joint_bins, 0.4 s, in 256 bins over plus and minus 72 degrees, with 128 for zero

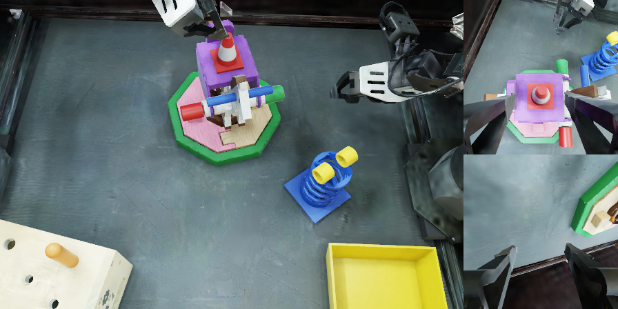R joints -39 -29 67 -6 15 49, 170 -257 88, 40 45 -80, -24 89 38, 59. L joints 19 1 -2 -3 51 4, 153 -5 285, 17 -62 -77, -97 -26 0, 48. Camera -261 -11 699, 44 -4 -90, 1 -100 5

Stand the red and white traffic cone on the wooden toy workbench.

128 128 128 128 128 128 255 127 129 140 127 116 129 205
